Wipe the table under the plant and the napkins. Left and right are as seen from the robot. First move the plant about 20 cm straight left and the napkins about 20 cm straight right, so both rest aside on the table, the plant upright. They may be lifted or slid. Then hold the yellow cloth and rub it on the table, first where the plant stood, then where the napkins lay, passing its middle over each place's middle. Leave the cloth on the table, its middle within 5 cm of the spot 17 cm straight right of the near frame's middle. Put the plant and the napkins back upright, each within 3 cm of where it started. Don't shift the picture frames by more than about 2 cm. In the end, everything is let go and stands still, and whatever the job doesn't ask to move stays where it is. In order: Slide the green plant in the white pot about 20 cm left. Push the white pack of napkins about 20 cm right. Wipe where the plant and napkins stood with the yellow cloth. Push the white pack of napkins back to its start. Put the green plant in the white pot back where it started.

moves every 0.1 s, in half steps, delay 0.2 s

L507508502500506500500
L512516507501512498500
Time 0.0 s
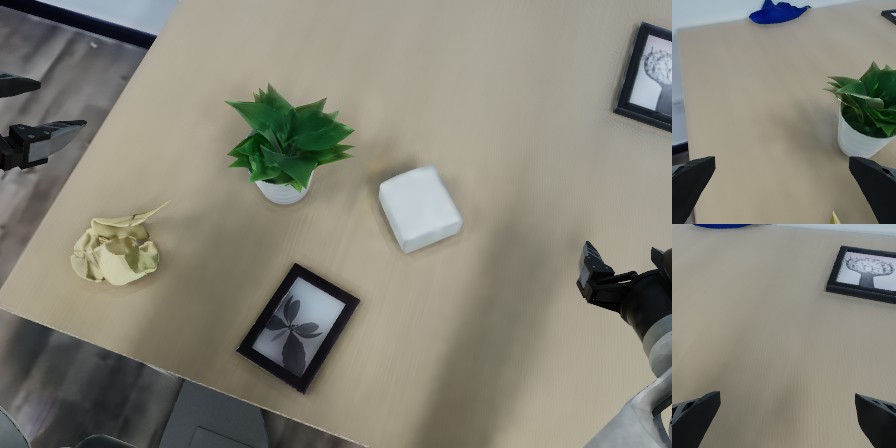C565 R591668314505557582600501493080e536663213 L419636347554559560574499433080e374626236

L525540513501524496500
L537558518501536496500e479464540
L550580526500550494500e475450575
L559596530500558492500
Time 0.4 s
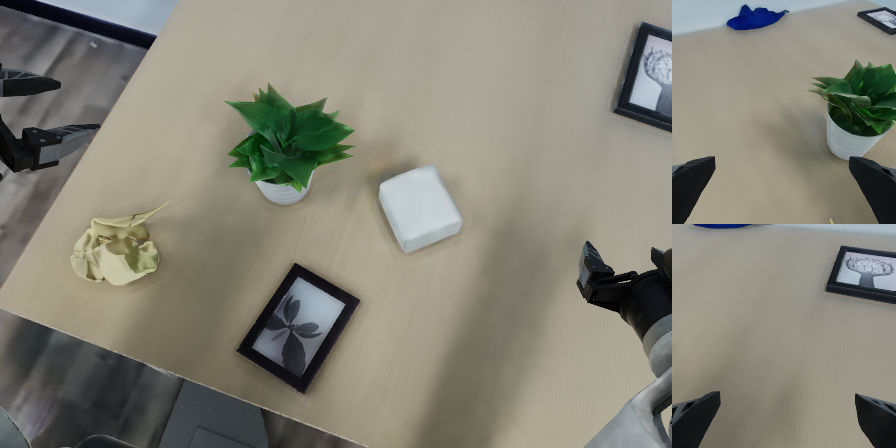C565 R591668314505557582600501493080e536663213 L424640349564556553564500423080e373623241

L561588527497552490500
L529562520497534497500
L506550519500524500500
L525546520501530498500
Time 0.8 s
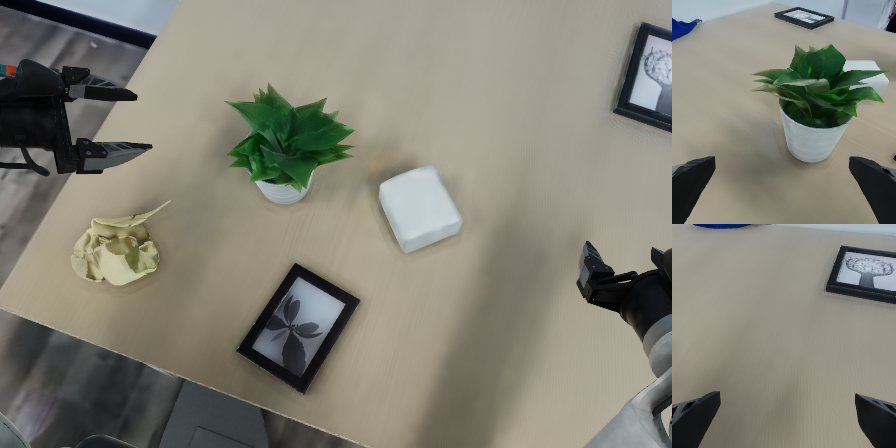C565 R591668314505557582600501493080e536663213 L437656354583550525530498405080e370613260

L551566528505546494500e595620596
L578576543507558488500e647624639
L590576539505546484500e647580631
L585570532503530482500e624522610
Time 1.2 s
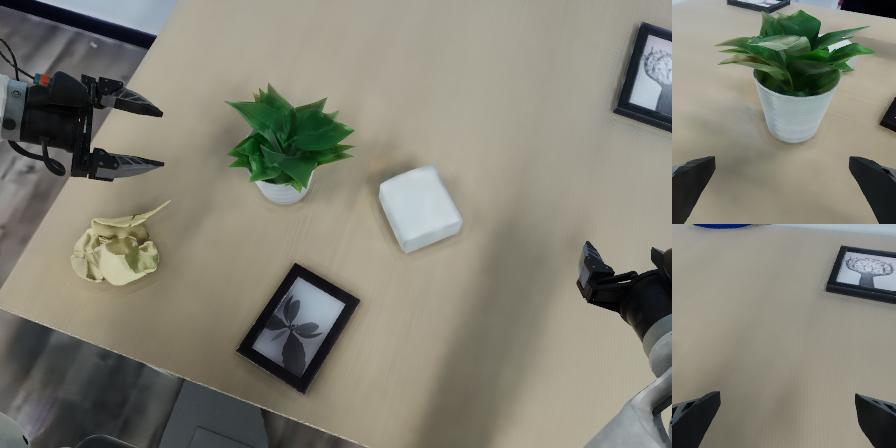C565 R591668314505557582600501493080e536663213 L440670356587549504506498400080e380619275

L563566514500512485500
L541566504498500492500
L532548496498500492500
L522530497
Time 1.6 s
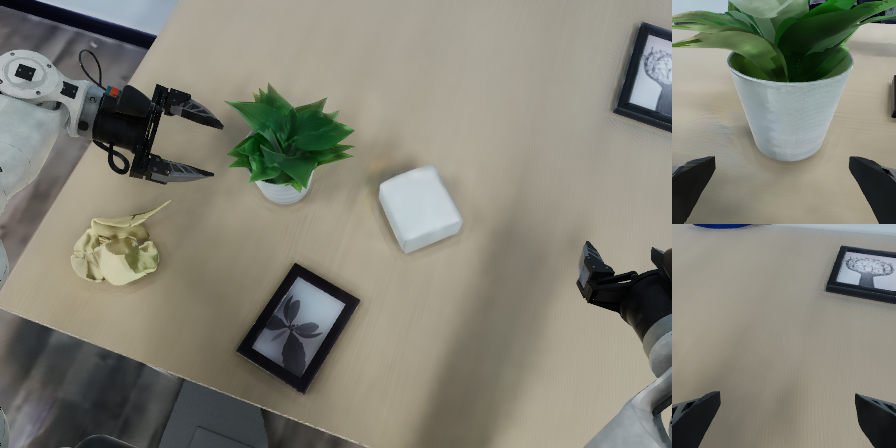C565 R591668314505557582600501493080e536663213 L456685360591539488487501401080e402628294

L506516500
L502504499
hold
hold
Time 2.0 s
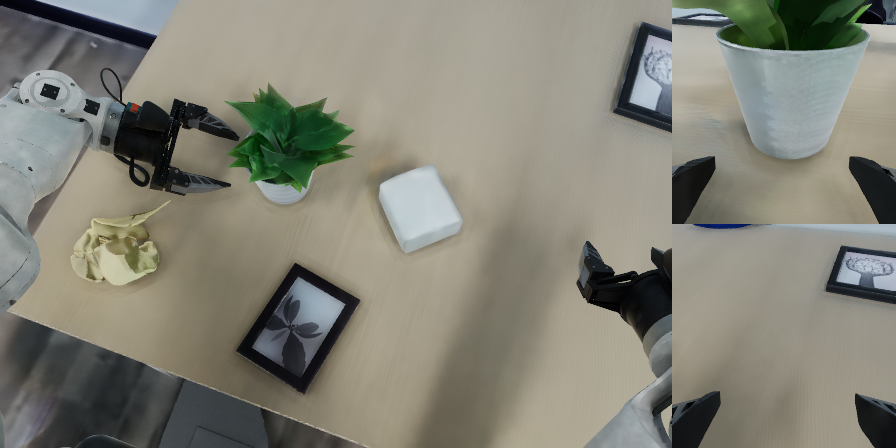C565 R591668314505557582600501493080e536663213 L460691359592536488487500401080e409629298

hold
hold
hold
hold
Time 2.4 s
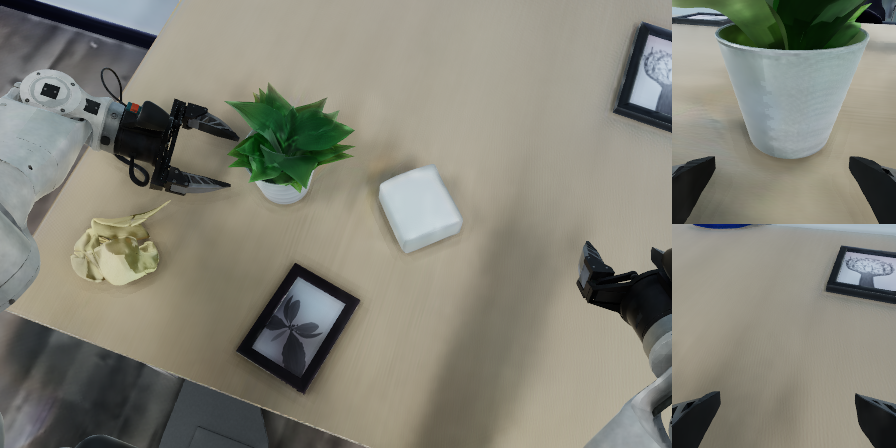C565 R591668314505557582600501493080e536663213 L460691359592536488487500401080e409629298

L510506497
L519512494
L538522486
L551530482
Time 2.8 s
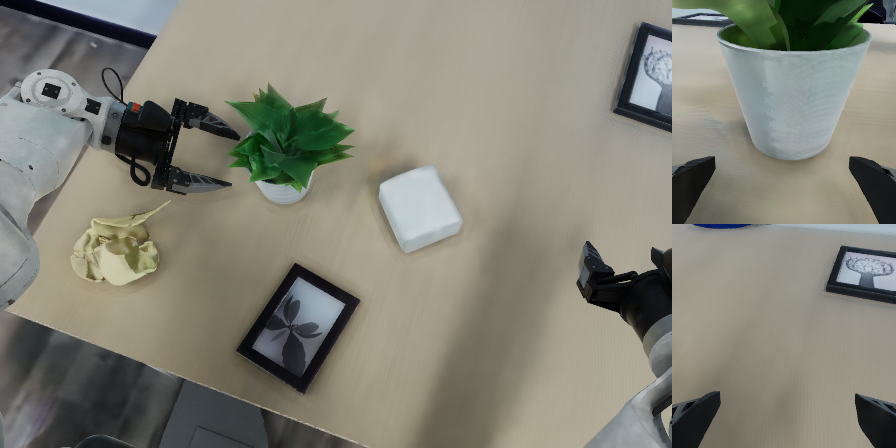C565 R591668314505557582600501493080e536663213 L461691359592536488487501401080e409629298

L547524481
L538516486
L533510490
L534508489
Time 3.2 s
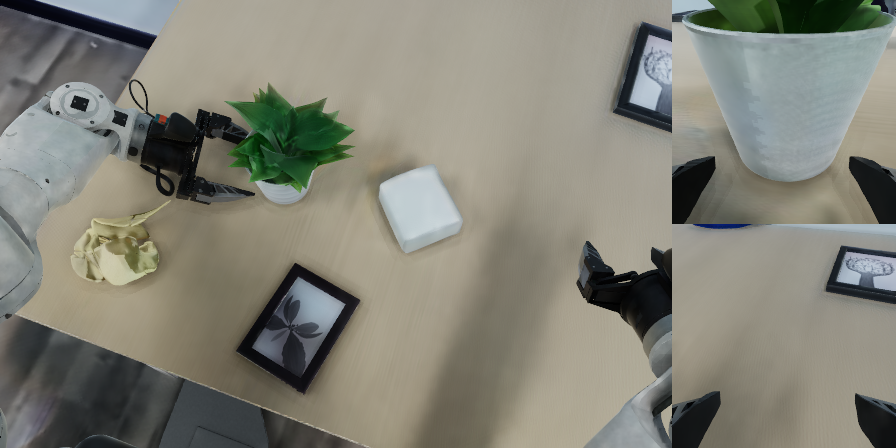C565 R591668314505557582600501493080e536663213 L469695357592536488487501401080e409631296

L533506490
L533506490
L529504491
L524504490
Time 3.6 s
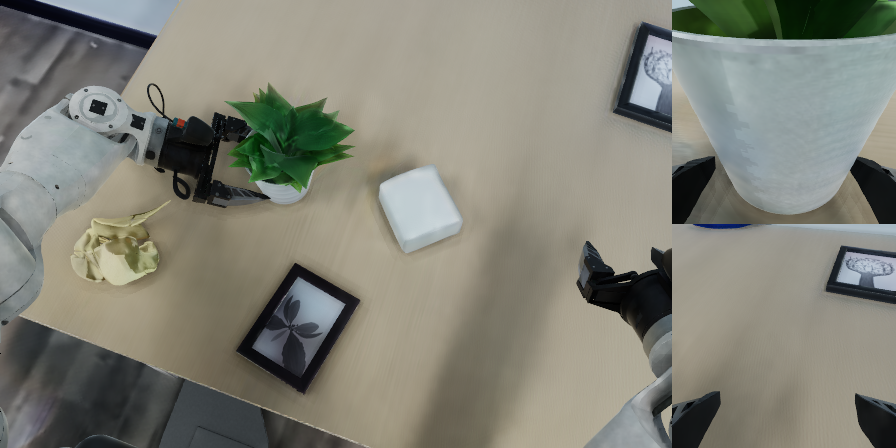C565 R591668314505557582600501493080e536663213 L475696357592536488487501401080e409632295

L513504494498500499488
L505504496498500499488e499494504
L501506498500500500488e497492505
L499506498
